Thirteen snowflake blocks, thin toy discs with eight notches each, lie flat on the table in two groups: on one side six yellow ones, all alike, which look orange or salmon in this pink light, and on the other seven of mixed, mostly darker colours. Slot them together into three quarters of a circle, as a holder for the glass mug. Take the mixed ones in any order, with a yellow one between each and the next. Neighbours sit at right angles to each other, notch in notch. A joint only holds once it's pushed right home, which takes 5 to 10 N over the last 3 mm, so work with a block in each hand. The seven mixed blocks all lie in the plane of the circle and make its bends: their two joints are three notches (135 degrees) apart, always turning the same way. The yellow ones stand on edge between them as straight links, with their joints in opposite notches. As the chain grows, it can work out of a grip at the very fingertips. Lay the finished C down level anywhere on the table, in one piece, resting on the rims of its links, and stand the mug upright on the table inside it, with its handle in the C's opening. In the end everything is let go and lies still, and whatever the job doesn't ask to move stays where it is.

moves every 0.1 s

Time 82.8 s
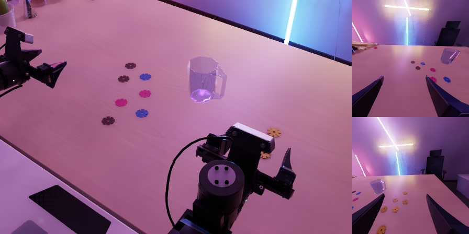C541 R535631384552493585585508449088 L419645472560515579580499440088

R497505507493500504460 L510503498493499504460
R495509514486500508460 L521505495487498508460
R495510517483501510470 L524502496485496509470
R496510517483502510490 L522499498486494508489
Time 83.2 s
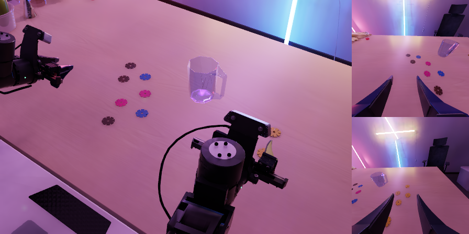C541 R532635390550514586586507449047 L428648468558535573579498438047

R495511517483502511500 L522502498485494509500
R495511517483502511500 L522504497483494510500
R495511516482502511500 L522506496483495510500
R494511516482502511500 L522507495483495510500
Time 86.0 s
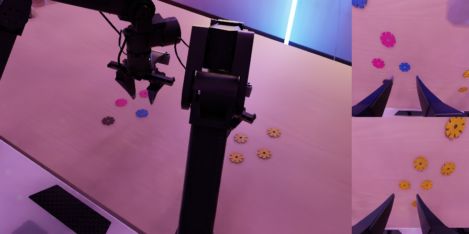C541 R519667425499600500580501440046 L473668456499600498589500455046

R499500498 L498499500
hold
hold
hold
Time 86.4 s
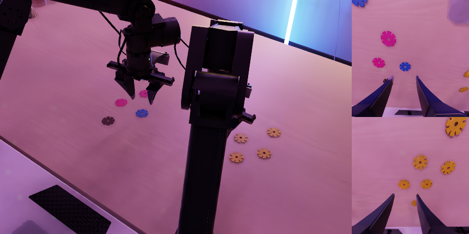C541 R518667425499600499580500440046 L473668456498600498589500455046

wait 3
R499510501 L499511500
R498521502 L498522499
R499523502 L500522500
R500518503 L502518501500499500500
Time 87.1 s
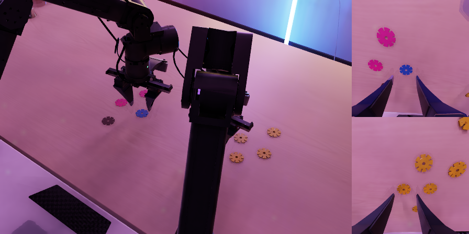C541 R518673425499600498580500440046 L472674455498600498589501455046

R501511503 L503514501
R500511502 L501513500
R500510501 L501512501
R500510500 L501512501
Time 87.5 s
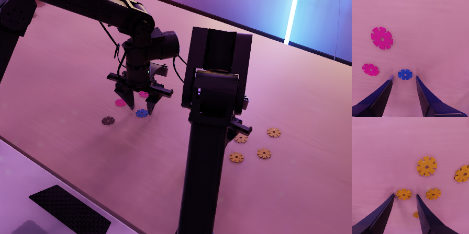C541 R518677425499600499580500440046 L472677455498600498590501456046

R501507500 L501509500
R501504501 L501505500
R501504501 L501506500
R501504500 L501506500
R501504500500499500460 L501505501500500500460
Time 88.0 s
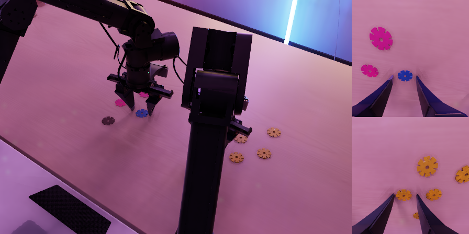C541 R518677426499600499580501440040 L473678455499600497590500456039

R501504501500499500460 L501505501500500500460
R502504499499500500467 L498505500500500501468
R501503499499500500469 L498505500500500501469
R501503499499500500469 L498505500500500501469
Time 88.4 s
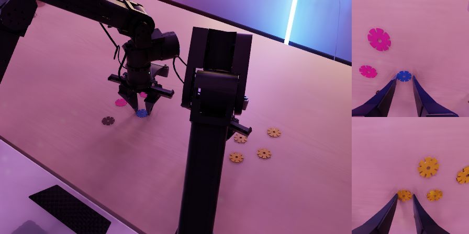C541 R517677426498600500580501440031 L473678455499600498590499456031

R501503499499500499469 L498505500500500501469
R501491499 L498492500
R501479499500500500490 L498480500
R497468502505501503490 L500470494500503494490
R493461506510502506490 L504465489501505487490
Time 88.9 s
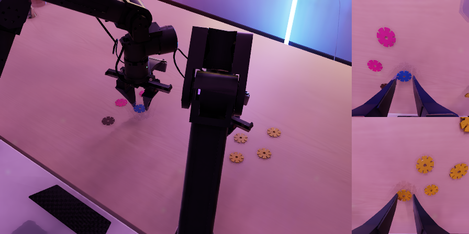C541 R517671426497600502580503440031 L472672455502600498589498455031

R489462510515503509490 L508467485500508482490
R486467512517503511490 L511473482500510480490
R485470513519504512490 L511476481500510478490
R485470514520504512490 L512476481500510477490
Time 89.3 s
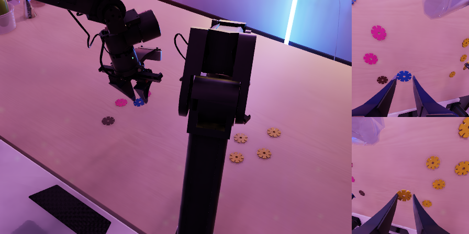C541 R513661429486597522576525439031 L473663449524597498582478447029

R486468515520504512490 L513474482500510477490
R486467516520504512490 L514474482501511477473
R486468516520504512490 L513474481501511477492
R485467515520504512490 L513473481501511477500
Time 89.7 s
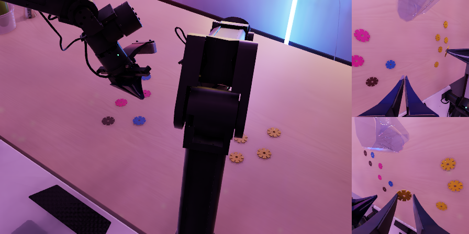C541 R508652433475587543567548444032 L475655442548588494568459439000

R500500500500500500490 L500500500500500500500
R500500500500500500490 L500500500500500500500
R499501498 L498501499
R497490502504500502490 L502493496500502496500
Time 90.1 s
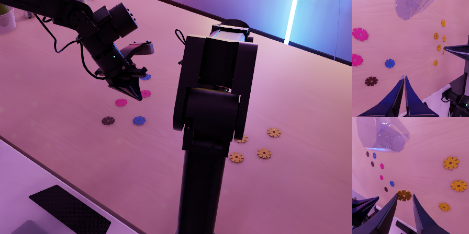C541 R508653433475586544566548443032 L474656442548588495567459438000

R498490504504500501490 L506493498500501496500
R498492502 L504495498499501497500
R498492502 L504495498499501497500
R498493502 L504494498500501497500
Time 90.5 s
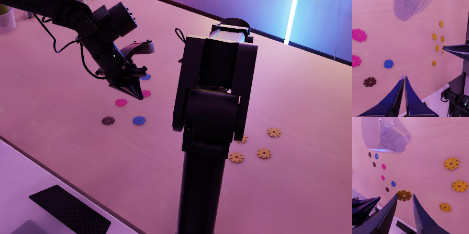C541 R508652433475586545566549443032 L475655442549587494566458438000

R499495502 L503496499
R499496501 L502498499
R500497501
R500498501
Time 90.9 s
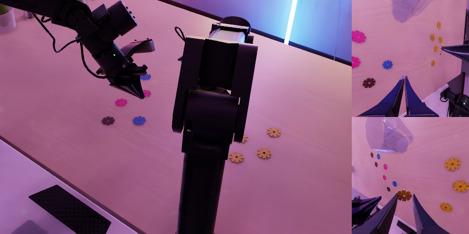C541 R508651434474585546566550444032 L475655442550586494566457438000

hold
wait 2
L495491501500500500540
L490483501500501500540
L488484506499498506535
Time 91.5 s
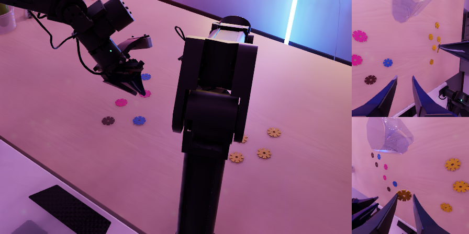C541 R508651434474585546566551444032 L474651441551586494566457438034

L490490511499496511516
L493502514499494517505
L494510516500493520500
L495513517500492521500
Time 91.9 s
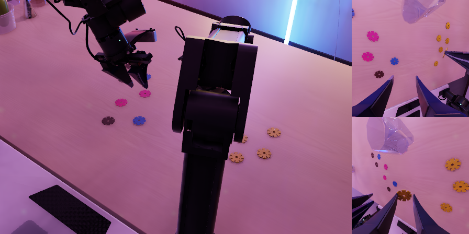C541 R508651434474585546566551444032 L473650446535594495576469442044

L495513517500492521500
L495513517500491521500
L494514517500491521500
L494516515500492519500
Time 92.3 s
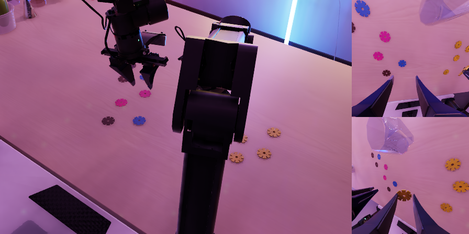C541 R508651434474585546566551444032 L474655452513599497586488450044

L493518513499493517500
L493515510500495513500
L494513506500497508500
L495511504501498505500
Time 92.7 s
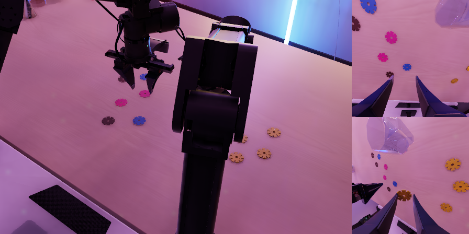C541 R508651434474585546566551444032 L474660455501600497589498455044

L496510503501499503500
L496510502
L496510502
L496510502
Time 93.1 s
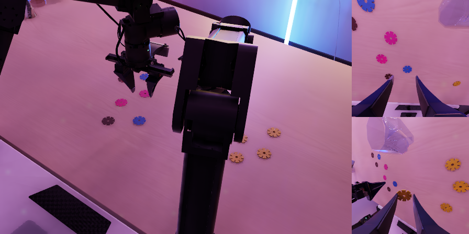C541 R508651434474585546566551444032 L473663455500600497589498455044

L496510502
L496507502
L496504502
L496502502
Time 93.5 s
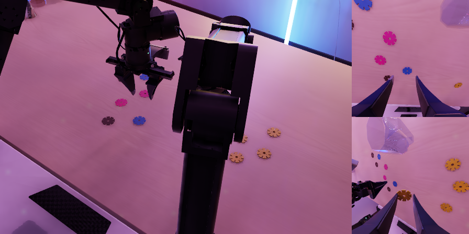C541 R508651434474585546566551444032 L473664455501600497589498455044

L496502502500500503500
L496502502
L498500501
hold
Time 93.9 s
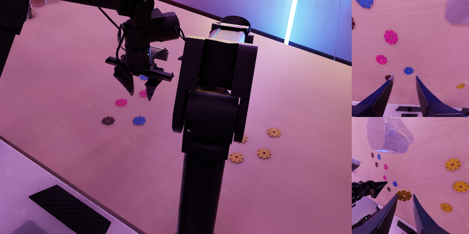C541 R508651434474585546566551444032 L473665455498600497589500455044

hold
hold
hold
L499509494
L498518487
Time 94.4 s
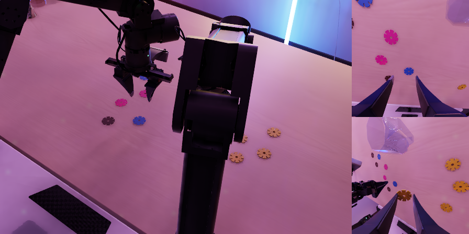C541 R508651434474585546566551444032 L472667455497600497589501455044

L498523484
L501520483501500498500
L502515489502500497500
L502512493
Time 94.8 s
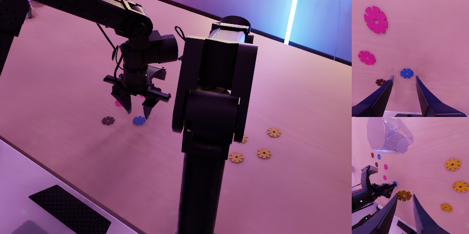C541 R508651434474585546566551444032 L471675449497600497589502454044

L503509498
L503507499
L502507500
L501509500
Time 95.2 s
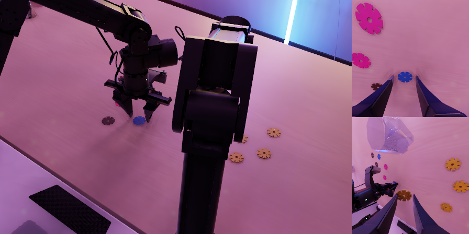C541 R508651434474585546566551444032 L471678449498600498589501454044

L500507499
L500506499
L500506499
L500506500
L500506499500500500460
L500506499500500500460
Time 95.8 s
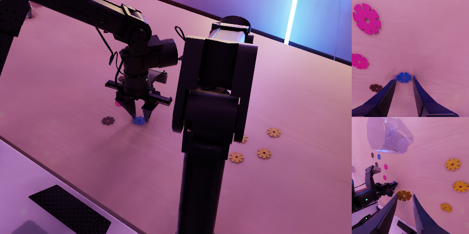C541 R508651434474585546566551444032 L472678449500600498589499454032

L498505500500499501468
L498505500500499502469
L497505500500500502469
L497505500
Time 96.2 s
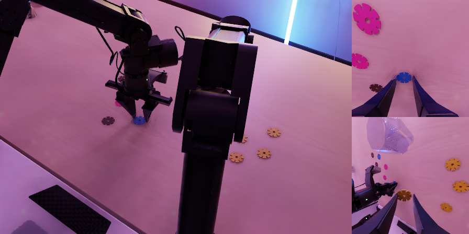C541 R508651434474585546566551444032 L472678449499600498589500455031

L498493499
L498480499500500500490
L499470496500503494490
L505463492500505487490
